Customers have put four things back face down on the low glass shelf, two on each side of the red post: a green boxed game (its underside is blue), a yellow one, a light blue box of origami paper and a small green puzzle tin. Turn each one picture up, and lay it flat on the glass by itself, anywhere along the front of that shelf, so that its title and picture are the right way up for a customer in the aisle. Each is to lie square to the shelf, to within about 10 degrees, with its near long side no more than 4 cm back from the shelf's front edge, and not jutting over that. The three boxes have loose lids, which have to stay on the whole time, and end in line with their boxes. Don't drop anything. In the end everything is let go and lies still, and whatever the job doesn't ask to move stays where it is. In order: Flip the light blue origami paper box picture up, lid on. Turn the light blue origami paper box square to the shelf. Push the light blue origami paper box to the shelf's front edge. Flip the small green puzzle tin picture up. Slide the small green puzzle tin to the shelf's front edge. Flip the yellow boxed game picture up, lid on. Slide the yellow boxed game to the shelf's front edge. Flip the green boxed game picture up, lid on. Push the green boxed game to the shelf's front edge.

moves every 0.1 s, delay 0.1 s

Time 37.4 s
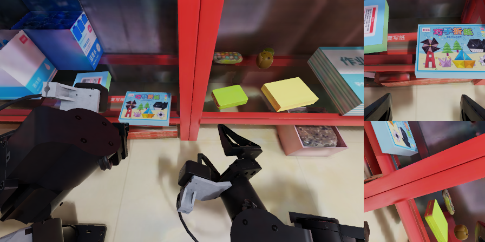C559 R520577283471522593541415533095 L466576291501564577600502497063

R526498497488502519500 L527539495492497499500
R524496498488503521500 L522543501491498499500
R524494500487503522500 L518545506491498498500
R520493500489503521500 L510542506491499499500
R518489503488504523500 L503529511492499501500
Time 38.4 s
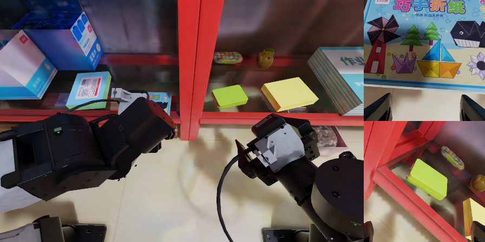C559 R543573291479538590578451539084 L476591302499573569600501501063

R498498526483507524486 L503496524
R493503530482507522489 L503497524
R490504534483508522484 L502499524
R489503535483509521489 L502500525
R489501522488505517495 L502500517
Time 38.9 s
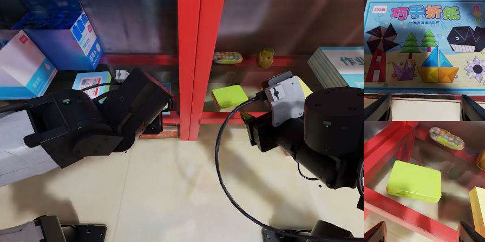C559 R544576306485553583592478531060 L476589312499573568600501501063

R490497523490507517489 L503498509
R491497527489509518489 L504494503
R493497523491508515494 L503495502
R493502497495503511500 L501488492503501499500
R494501477498500507500 L500483484506501500500
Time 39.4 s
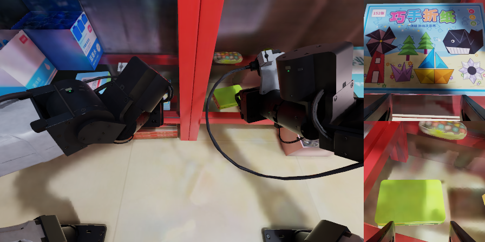C559 R542577315486561578598496521049 L477588313499573569600502499063

R497502470499499505500 L499477480508500499500
R498504475499500503500 L498479484507499498500
R501505485 L495484487506498499500
R501505492 L495488488505498499500
R502504493 L497487487505498499500
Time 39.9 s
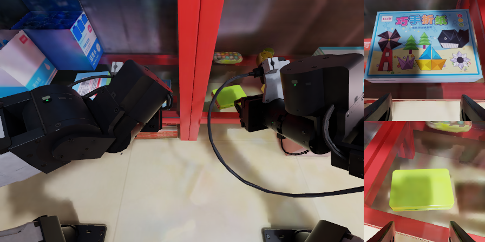C559 R541577310484561578598499521049 L477582309500568573600503498063

R501504493 L496487488505498498500
R501504493 L496489490505498498500
R501504493 L497489491505498498500
R501504493 L496490490504498498500
R501504493 L496491490504498498500
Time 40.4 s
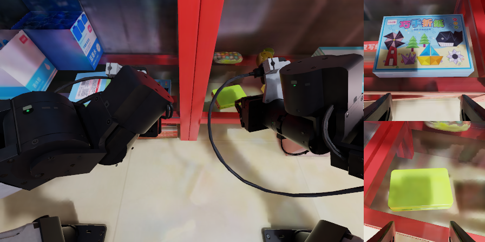C559 R541577310484561578598499521049 L477578305500565576600503498063

R501504493 L497491492504498498500
R500502494 L497493494503499498500
R500500496 L497495496
L497496496
L497496496
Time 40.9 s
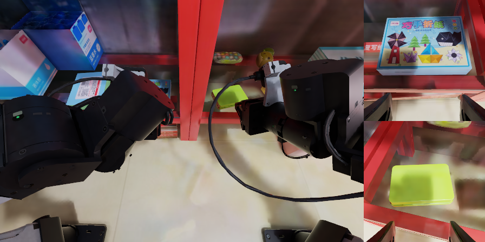C559 R542577309484561578598499521049 L477577304500563577600503498063

L497497496
L497497496
L497497497
L497497497
L497497496
L497497496
L497497497
L497497497
L497497497
L497497496
L497498496
L498499497
L499500497
L499501497
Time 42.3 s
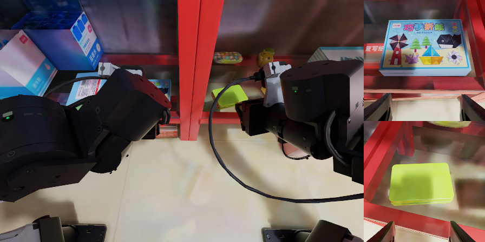C559 R542578308484561578598499521049 L477576304500563578600501499063

L499501497
L499501497
L499501497
L499501497
L499501497
L498501497
L498501498
L498502499
L498503499
L498503499
R496499515499499500500 L498503499
R492498529 L498503499
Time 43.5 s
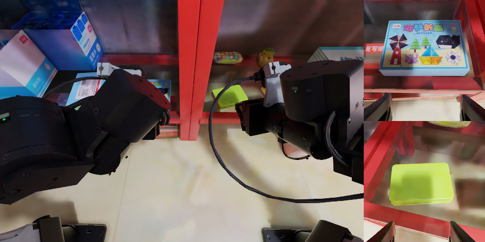C559 R542578309484561577598499521049 L477575304501562578600501499063

R489496533498498500500 L498503499
R486492538499496501500 L498503499
R484490542499495501500 L498504499
R485491539499495501500 L499503499
R484497539498495501500
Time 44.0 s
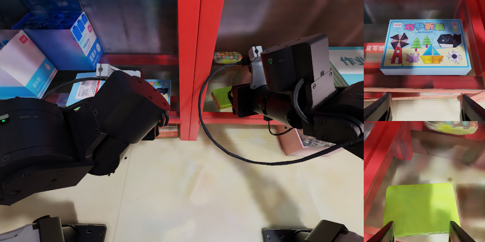C559 R538580323485566574598499521049 L476576303500562578600501499063

R484499541497495501500
R486499539497495501500
R487505538491495499500
R487509539486495498500
R487505532491496500500
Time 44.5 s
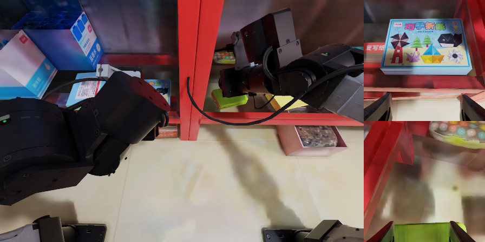C559 R534583337486575564597498523049 L476576303500562578600501499063

R490507523490496500500
R493508514486496498500
R494509516483497498500
R495514514482498498500
R495516512482498499500
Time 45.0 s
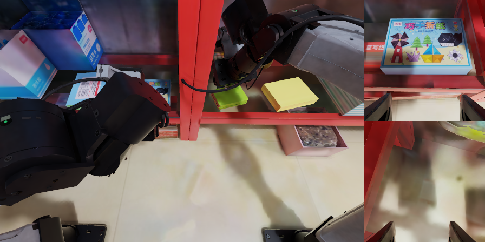C559 R533588339492590542597496525049 L476576303500562578600501499063

R494515512482499499500
R496510504489499501500
R499506497496499503500
R502501487499497504500
R504497479500495504500
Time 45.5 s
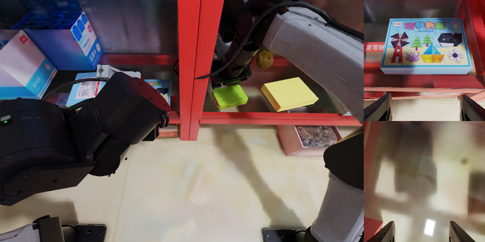C559 R533592338495595531597496525049 L476576303500562578600501499063

R504496476499493503500
R504496476499491503500
R503496477500490503500
R502495477500490503500
R500495482500491503500
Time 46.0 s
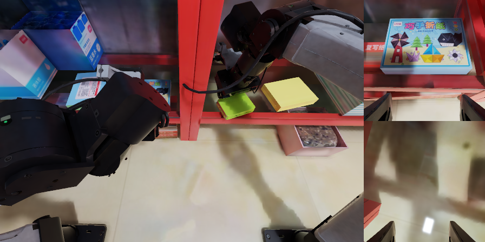C559 R537592327493595529595497532049 L476576303500562578600501499063

R498496488501492503500
R496496493501494503500
R496496494501494503500
R493491500503495504500
R491487506506496506500
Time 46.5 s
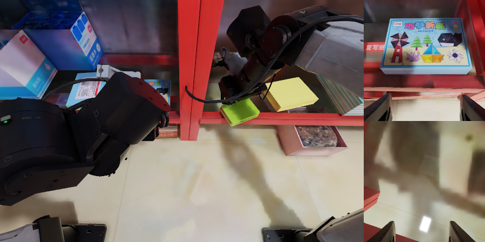C559 R538592325492595529594497535049 L476576303500562578600501499063

R490481509512494510500
R491477507516491514500
R494475503516488516500
R495475502515487517500
R497477501513490519500
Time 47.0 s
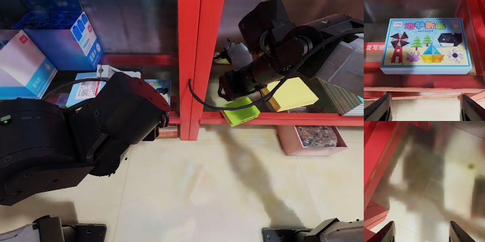C559 R535584329475584548591503542049 L476576303500562578600501499063

R497479497511492520500
R498478488508497522505
R499477482506502523505
R500477477503508524506
R501479476500512524500
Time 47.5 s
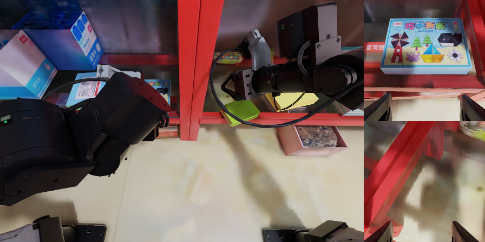C559 R535577325456567560588519543054 L476576303500562578600501499063

R503482475497516523506
R504484475496518522500
R503484475496519521506
R505484476496521520500
R507486478497522520506
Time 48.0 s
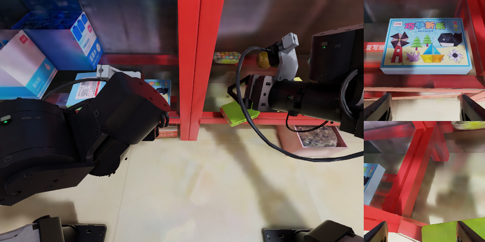C559 R537570312454555569587545522065 L476576303500562578600501499063

R509488479497523520500
R510491480497523520506
R511492481497523520500
R511495483498523521505
R511497485499523522500
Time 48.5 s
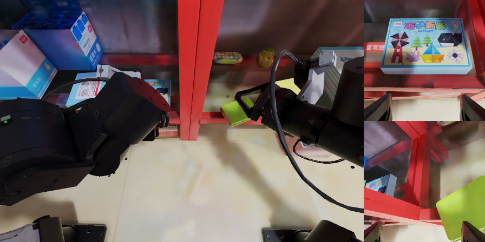C559 R539567301460547579576565500073 L476576303500562578600501499063

R511503487499522522500
R511507488499522523500
R510515492500520524500
R509521495501518524500
R508532501500515524500
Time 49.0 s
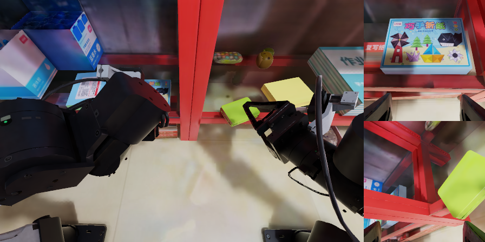C559 R540572295465533588551585489074 L476576303500562578600501499063

R506538504500513523500
R505530504499509517500
R501530508498506516500
R498522512500505518500
R497524511498504514500
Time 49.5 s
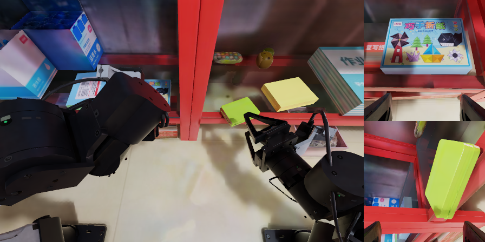C559 R540583297467520592524596488074 L476576303500562578600501499063

R496523514496503509500
R495513516497502508500
R495509517497501507500
R495509514497500506500
R495507511497499505500
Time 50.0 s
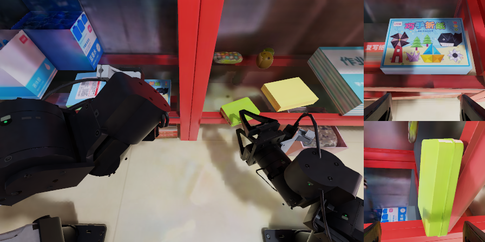C559 R539587303469519593513598484074 L476576303500562578600501499063

R495506510498498505500
R495503510499499505500
R494504510499499504500
R495506510498499504500
R496503508499499503500
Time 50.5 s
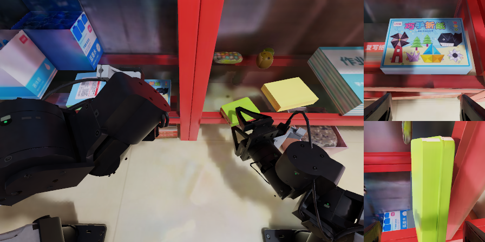C559 R538590306469519593507598482074 L476576303500562578600501499063

R497501505
R497499503
R498499503
R498499503
R498499503
R498499503
R498499503
R498499503
R498499503
R498499503
R498499503
R498499503
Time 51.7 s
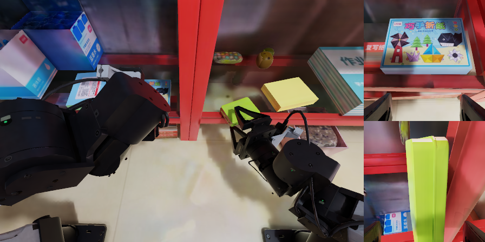C559 R538590307469519593506598482074 L476576303500562578600501499063

R498499502
R498498501
R499497501
R499497501
R499497501
R500497501
R499497501
R499497501
R500497501
R499497501
R499497501
R500497501
R499497501500500500460
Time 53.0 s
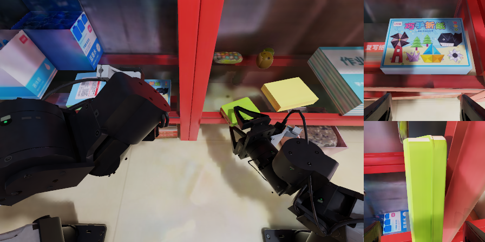C559 R537590307468520593506598481074 L476576303500562578600501499063

R499497501500499500460
R500497501501500500460
R500497501501500500474
R500497501500500500486
R500501501499500499489
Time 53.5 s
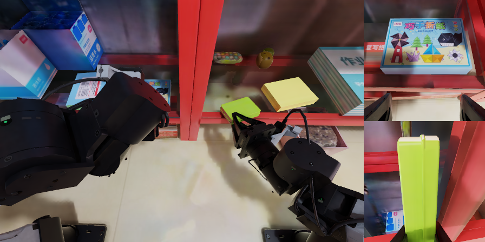C559 R537589307467518593505598482020 L476576303500562578600501499063

R500501501499500499489
R500501501499500499489
R501482500501500499490
R502464500502501499490
R508449497507505497490
R513436495513510496490
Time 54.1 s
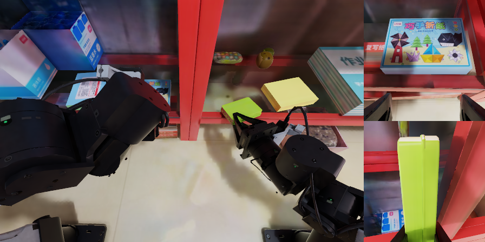C559 R538585306468522592508598480020 L476576303500562578600501499063

R521438493515515492490
R526446491514518488490
R530453491512521486490
R531455490512522485490
R525466493511516468490
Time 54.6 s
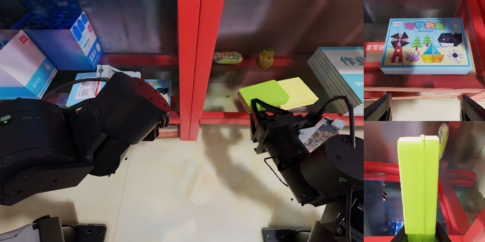C559 R545566302487509599521598494020 L476576303500562578600501499063

R519478496509510451490
R512486498507505437490
R507488498507501431490
R504487498506499428490
R503488498506498427490
